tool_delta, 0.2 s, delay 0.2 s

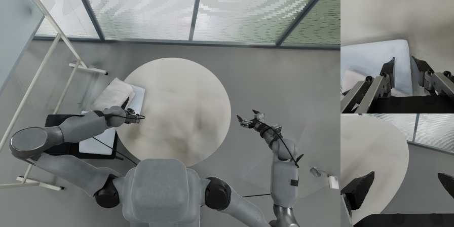R 450 1022 342, -28 58 77, 94 0 35, 100. L -222 1144 360, 8 94 33, -23 33 -91, 27. Camera 1186, 1 95 31, 100 -1 0

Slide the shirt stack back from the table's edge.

L499499500501500500473
